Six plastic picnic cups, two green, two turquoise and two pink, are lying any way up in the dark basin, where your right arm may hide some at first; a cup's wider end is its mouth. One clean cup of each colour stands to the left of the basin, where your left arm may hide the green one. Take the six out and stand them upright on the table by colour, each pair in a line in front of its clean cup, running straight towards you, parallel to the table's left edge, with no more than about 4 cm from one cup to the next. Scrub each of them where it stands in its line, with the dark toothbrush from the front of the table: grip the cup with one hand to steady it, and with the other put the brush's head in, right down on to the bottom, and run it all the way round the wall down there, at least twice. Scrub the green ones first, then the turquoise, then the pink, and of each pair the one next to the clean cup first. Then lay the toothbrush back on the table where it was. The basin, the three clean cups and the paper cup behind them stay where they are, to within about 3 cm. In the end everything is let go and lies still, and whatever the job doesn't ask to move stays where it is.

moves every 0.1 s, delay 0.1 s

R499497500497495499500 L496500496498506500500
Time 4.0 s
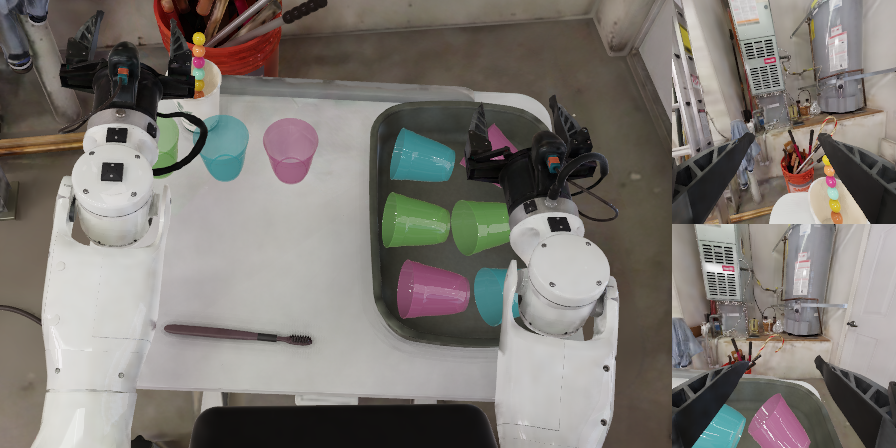C560 R558674396497508600600497503084e549679252 L442661414496502600598517503085e440673271

R498494499493489497500 L493499491496513500500
R502486499492485495500 L483497486494518501500
R502483499491483494500 L482498484492522502500
R502482499489481494500 L478497483492523502500
R501480500488479494500 L477496483492524502500
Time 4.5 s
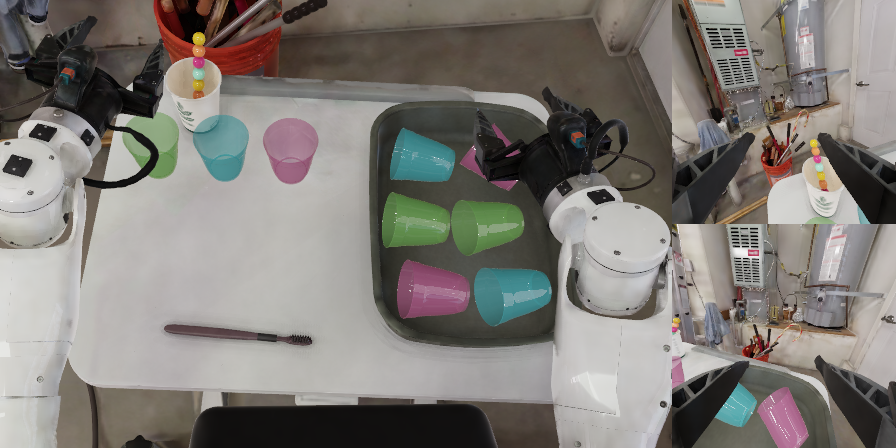C560 R555672394473525593596495529084e562676257 L439662408528513595594515470085e426670270

R503480501489479493500 L476497483491524502500
R503482501489479493500 L476496484491524502500
R502484499488479492500 L477496484492524502500
R503484497487480492500 L478496484492524502500
R505487489487483490500 L478496484491523503500
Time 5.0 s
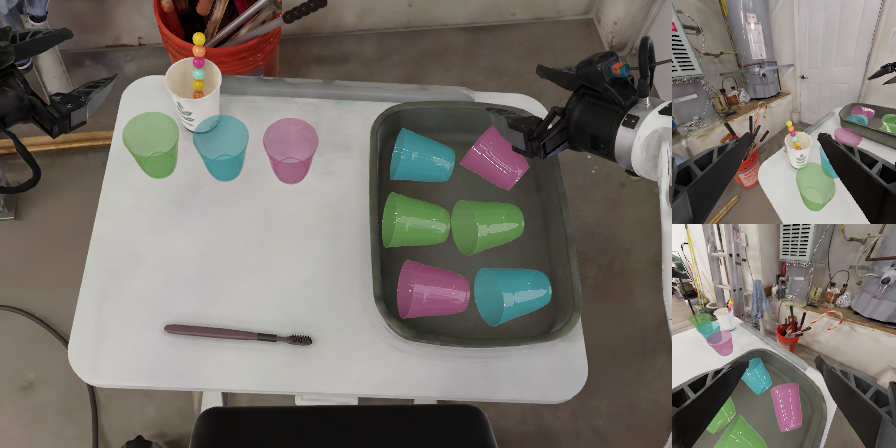C560 R554664392442551563573497569084e589660274 L430662396571529564565508425085e405653279

R507490482487485487500 L477495484491522504500
R509495471486487484500 L477494482490518509500
R512497463486490482500 L477492481490514514500
R511499459488491481500e531456495 L477491477491510520500e473453499
R510500459489492481500e528456493 L473497472490508525500
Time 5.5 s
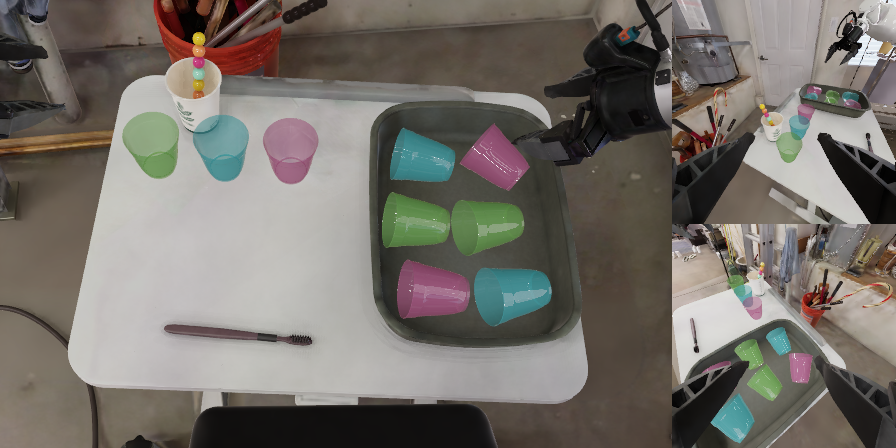C560 R557662375448579534555500583084e603641281 L419660385578553533538501408085e396631290

R511502465490494483500 L476498471491508525500
R508500473493495487500 L478497472492507524500
R504499486497497494500 L483496478494506520500
R502498497e506486497 L487496482495505516500
Re504489498 L493497490497503508500
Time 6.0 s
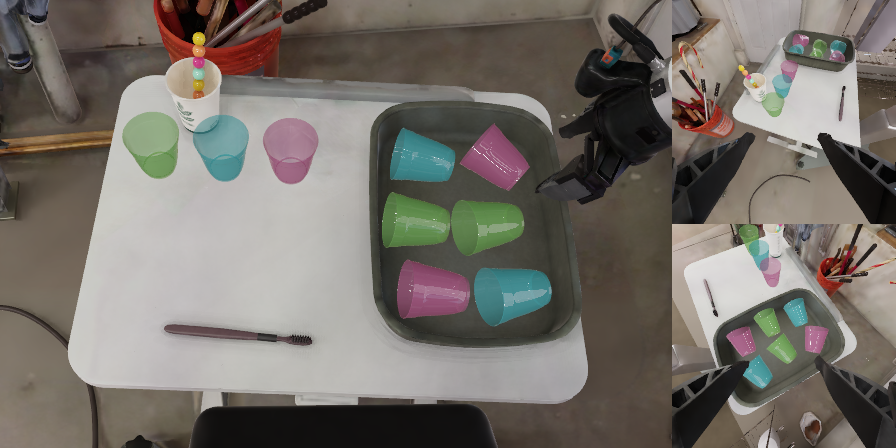C560 R560663364460589521549501587084e610628279 L409660372555582516527500404085e387614286

R503500500 L497497497
hold
hold
hold
hold
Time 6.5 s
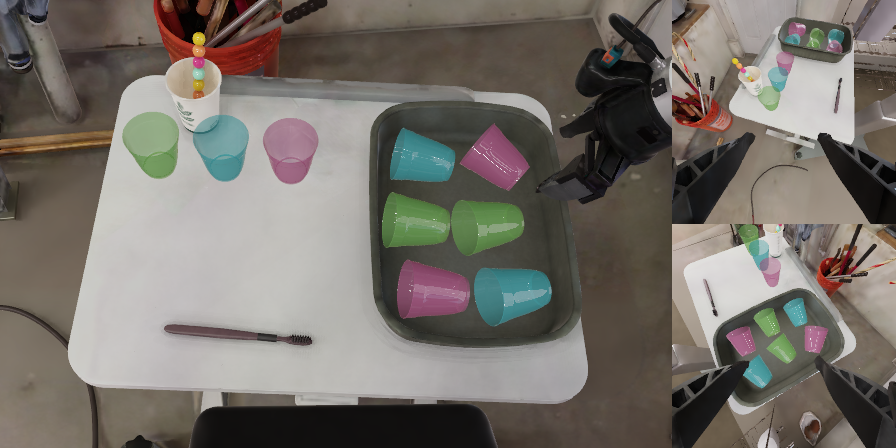C560 R561663364461590522549500587084e611627279 L409659371554583514526500403085e386611285

hold
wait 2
R490512505500495495500
R479524510500490490500
R464536513496485487500
R459541516494483485500e467494549
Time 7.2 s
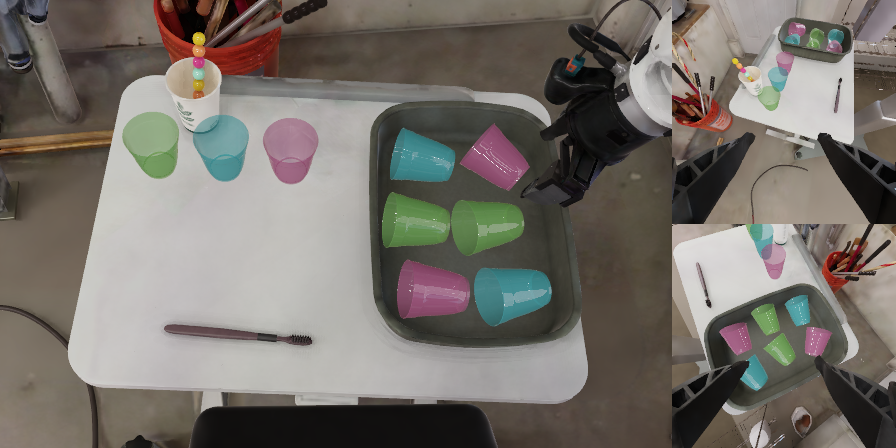C560 R556670367469593518541496591084e607627285 L409659371554583514526500403085e386611285

R453540513492483483500e459486554
R455537511491484480500
R453527504493484479500
R455519498496484478500
R465510495499487480500
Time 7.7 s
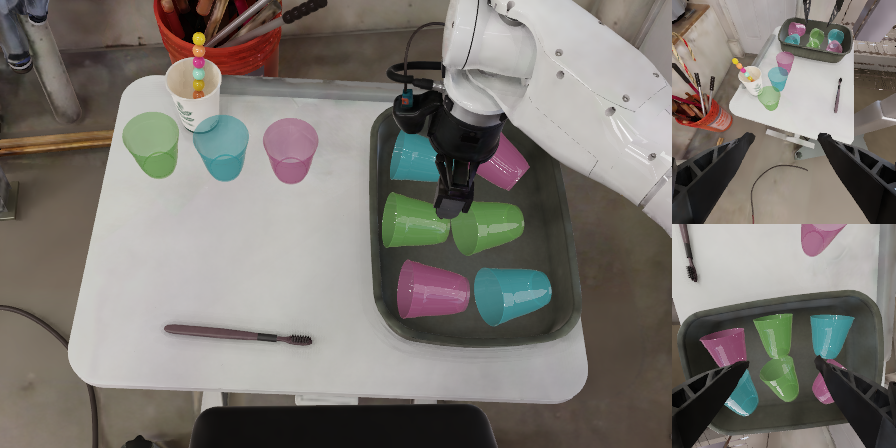C560 R531689370503600499509500600084e584620310 L409659371554583514526500403085e386611285

R474505494500490483500
R487501497500495491500
R496499500500498497500
R502499501
hold
